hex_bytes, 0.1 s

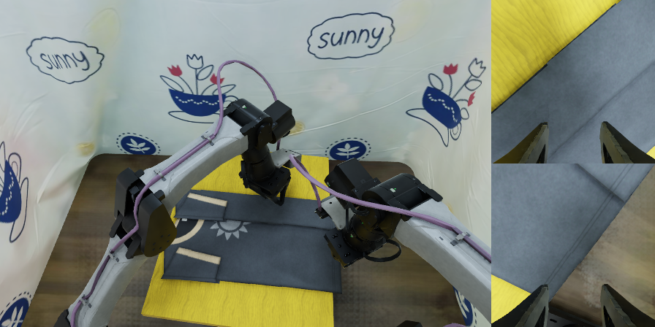R 202 638 258, -3 99 10, 89 -2 45, 36. L 65 651 393, 31 94 -16, 69 -34 -64, 36. Camera 807, 0 80 60, 100 0 0

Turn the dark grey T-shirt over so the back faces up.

88187081484C7FD6229826ED7317AE84F7ADA23989
